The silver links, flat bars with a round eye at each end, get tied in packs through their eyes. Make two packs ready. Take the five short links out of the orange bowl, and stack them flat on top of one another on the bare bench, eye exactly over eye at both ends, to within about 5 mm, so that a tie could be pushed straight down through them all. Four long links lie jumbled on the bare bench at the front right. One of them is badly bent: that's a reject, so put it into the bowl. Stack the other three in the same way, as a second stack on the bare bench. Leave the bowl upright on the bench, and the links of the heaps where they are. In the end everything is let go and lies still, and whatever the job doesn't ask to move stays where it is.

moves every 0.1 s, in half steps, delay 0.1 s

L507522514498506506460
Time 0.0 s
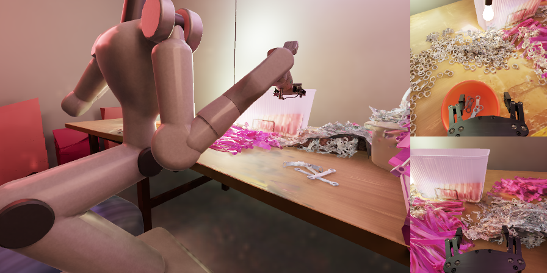C512 R583500448549527583587498450071e489528372 L440502565577556530536501407070e356505488

L514542527495512509460
L522568545491518516465
L529586556490522521484e493422586
L529592559488526524493e502402599
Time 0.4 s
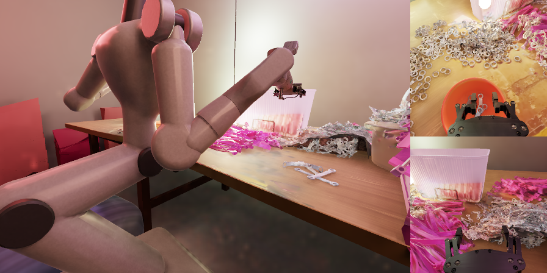C512 R583500448549527583587498450071e489528372 L444513572575563519526500403026e356498497

L522596561489526528500
L510576553501536535500
L495560546511544543500
L483538538518550547500e575474569
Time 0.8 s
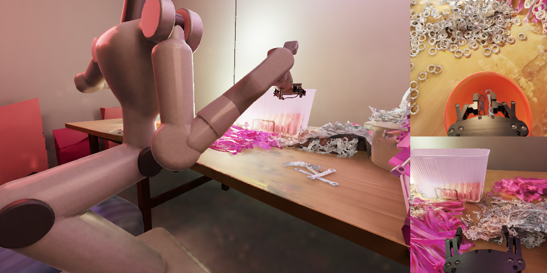C512 R583500448549527583587498450071e489528372 L448531581562578501503499400022e361481516

L484520528521554547500e570474557
L484502518525552542500
L482494511526548538500
L472492505526548540500
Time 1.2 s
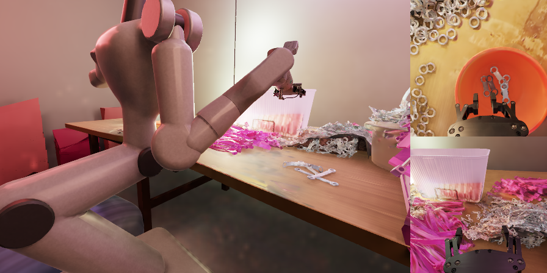C512 R583500448549527583587498450071e489528372 L443537586532595496465508407022e372474527

L471490504527548539500
L477488502522536529500
L486490498513524519500
L493494499506512508500
